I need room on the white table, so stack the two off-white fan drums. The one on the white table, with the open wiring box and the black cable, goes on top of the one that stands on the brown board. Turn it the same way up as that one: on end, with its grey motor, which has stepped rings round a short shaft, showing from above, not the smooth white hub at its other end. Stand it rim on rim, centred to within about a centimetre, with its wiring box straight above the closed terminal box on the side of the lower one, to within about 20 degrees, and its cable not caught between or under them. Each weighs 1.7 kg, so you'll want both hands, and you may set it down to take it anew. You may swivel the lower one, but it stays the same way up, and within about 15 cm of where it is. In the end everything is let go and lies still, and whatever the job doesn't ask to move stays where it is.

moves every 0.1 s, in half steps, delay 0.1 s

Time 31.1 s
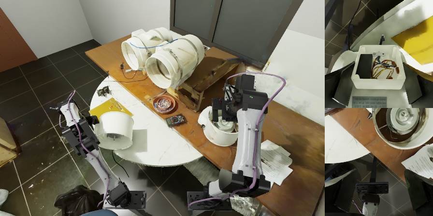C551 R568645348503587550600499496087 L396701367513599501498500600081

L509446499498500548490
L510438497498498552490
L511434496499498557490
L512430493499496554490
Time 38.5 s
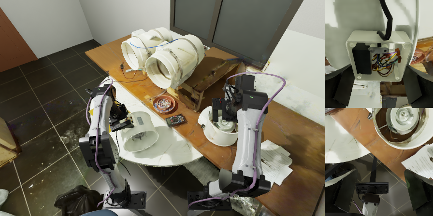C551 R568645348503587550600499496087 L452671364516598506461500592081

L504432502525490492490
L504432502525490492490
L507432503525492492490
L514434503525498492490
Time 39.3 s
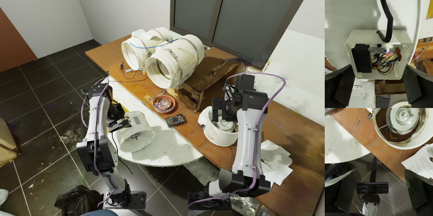C551 R568645348503587550600499496087 L448667363512599511454496589080

L528462511516506488490
L527464510516506488490
L521472511513506490490
L514480512509504492490
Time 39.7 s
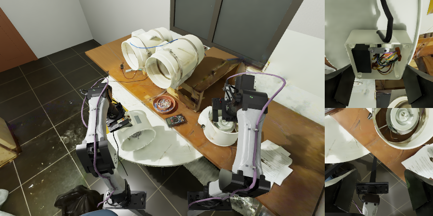C551 R568645348503587550600499496087 L450665363516598514454495589080

L510488513507504496490
L505496509
L501502506
L501504506
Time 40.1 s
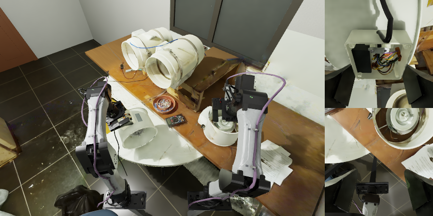C551 R568645348503587550600499496087 L451662364518597517455493589080

L500504504
L500504504
L500504504
L500504504
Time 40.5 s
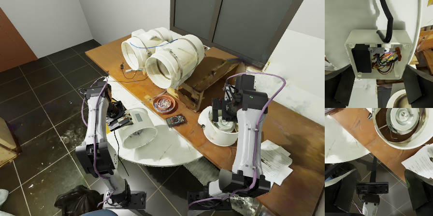C551 R568645348503587550600499496087 L452662364518597517455493589080

L499504505
L499504505
L499504505
L499504505
L499504505
L499504505
L491510505500502500490
L483514503497502499490
L473522505496504498490
L464532503493506497490
L461544505493506497490
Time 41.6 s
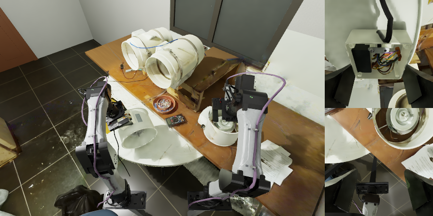C551 R568645348503587550600499496087 L451662363519597517458492590080

L463556504489506497490
L478566506489504497490
L493574504488502495490
L512566505488502495490
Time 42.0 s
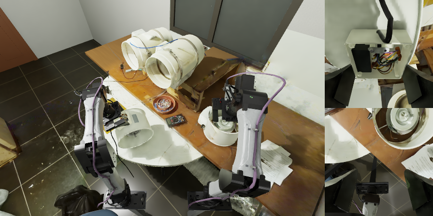C551 R568645348503587550600499496087 L446665365519596519460490591080

L524550505488500495490
L531532509488498495490
L540530513489498497490
L539532514487498501490
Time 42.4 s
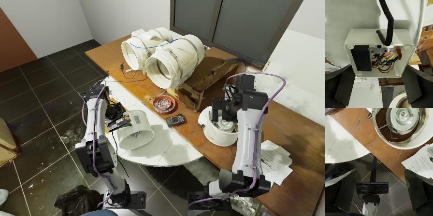C551 R568645348503587550600499496087 L450668366522596519461491592080

L534534515485496502490
L531538517484494505490
L528538520484492505490
L527538521485492506490
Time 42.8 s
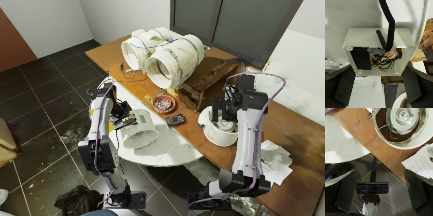C551 R568645348503587550600499496087 L458667368524595518463491593080

L523540523485490509490
L522540524485490514490
L519540524484490516490
L507540519486490515490
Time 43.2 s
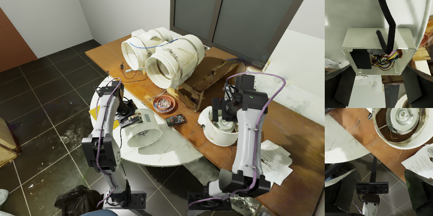C551 R568645348503587550600499496087 L465667371524596517464493593080

L500542516485490518490
L495542515483490519490
L493542516484492521490
L494540513484492521490
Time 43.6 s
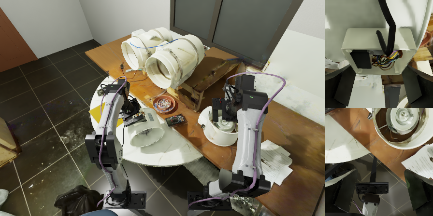C551 R568645348503587550600499496087 L469667372522596515463494593080

L493540511485492523490
L489540509485492523490
L486540508485492523490
L484540507487492522490
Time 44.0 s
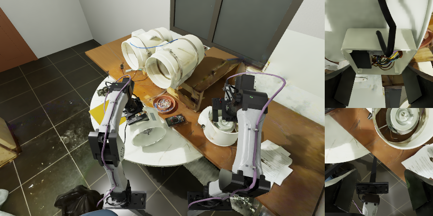C551 R568645348503587550600499496087 L472667374521597514464494593080

L478540506487490522490
L474538504487492522490
L473538505487492522490
L472538503489492521490
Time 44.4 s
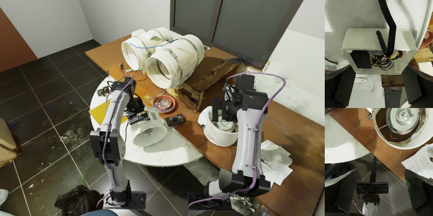C551 R568645348503587550600499496087 L473668374520597513463495593080

L470538501489492521490
L470538501489492521490
L472538500489494521490
L472536500491496520490
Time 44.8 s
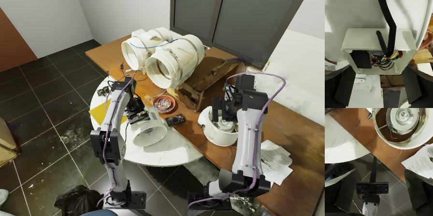C551 R568645348503587550600499496087 L473668375519597513462495592080

L473536497491498520490
L473534497492498518490
L473534497492500518490
L476532495491500517490
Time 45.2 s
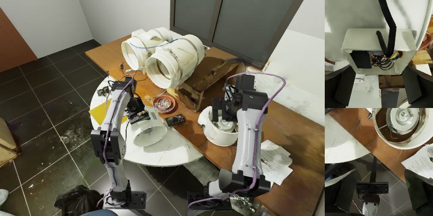C551 R568645348503587550600499496087 L473668375519597513460496591080

L476532495493500516490
L476530495493500516490
L476530495493500516490
L476530495493500516490
L476530495493500516490
L478528494492502514490
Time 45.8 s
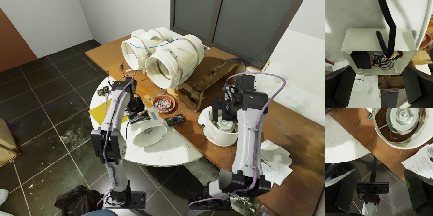C551 R568645348503587550600499496087 L473668376517598513459495591081

L484522489493502511490
L485520486492502510490
L485520486492502510490
L485520486492502510490
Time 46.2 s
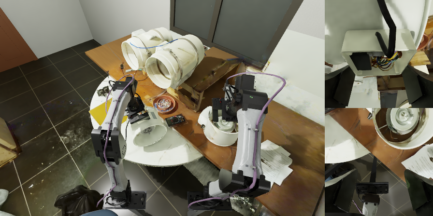C551 R568645348503587550600499496087 L472669377516598514459494591081

L485520486492502510490
L485520486492502510490
L485520486492502510490
L485520486492502510490
L485520486492502510490
L485520486492502510490
L494520490493504504490
L504520495495504499490
L516520500496506493490
L527518507496506486490
L536518509498508480490
L542514512500508477490
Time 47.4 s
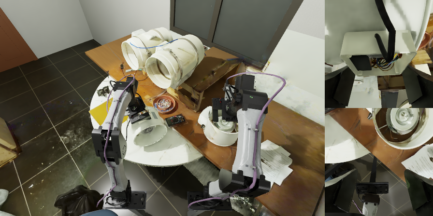C551 R568645348503587550600499496087 L474669377518597515461493592081

L546514515501508474490
L546510515500506472490
L545508513499506475490
L543506514499506475490
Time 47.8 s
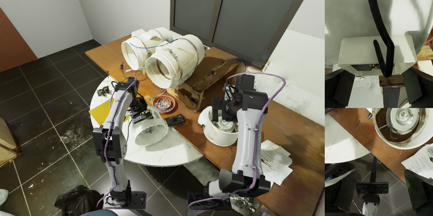C551 R568645348503587550600499496087 L478670379524596516462494592082

L543506514501506474490
L543504514501506474490
L539504511500504477490
L538502513500504477490
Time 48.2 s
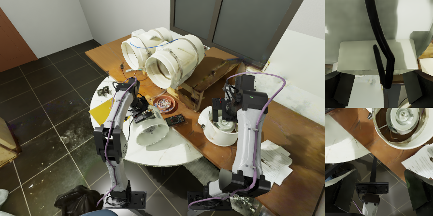C551 R568645348503587550600499496087 L480671380529594516463496593082

L538502513501506478490
L535500512501504478490
L532500511502504480490
L529500510500504481490
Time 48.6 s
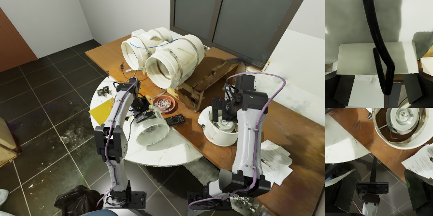C551 R568645348503587550600499496087 L482671381531594516463497593081

L528500509501504483490
L526500508501504483490
L526498508501504483490
L525498506500504484490
